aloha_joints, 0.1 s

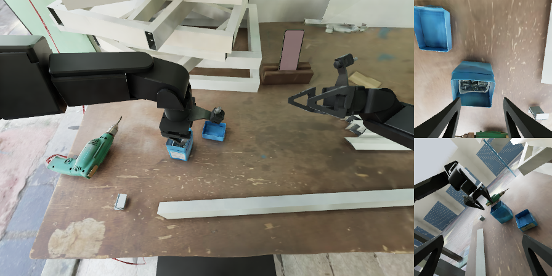R joints -43 49 71 -64 -126 69 47, 523 -203 210, 1 100 -1, 70 -1 -71, 99. L joints 70 -31 -96 98 65 -27 -77, 480 97 137, -2 1 -100, -99 13 2, 53. Torso joints 14. Base. Camera 217 25 560, 51 1 -86, 0 -100 -2
[1.226, -0.546, -1.669, 1.713, 1.138, -0.474, -1.337, 0.53, -0.744, 0.855, 1.243, -1.121, -2.202, 1.210, 0.820, 0.99, 0.014, 0.000, 0.000, 0.000]

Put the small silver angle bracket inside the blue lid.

[1.228, -0.618, -1.679, 1.798, 1.116, -0.449, -1.327, 0.54, -0.744, 0.855, 1.243, -1.121, -2.202, 1.210, 0.820, 1.00, 0.014, 0.000, 0.000, 0.000]
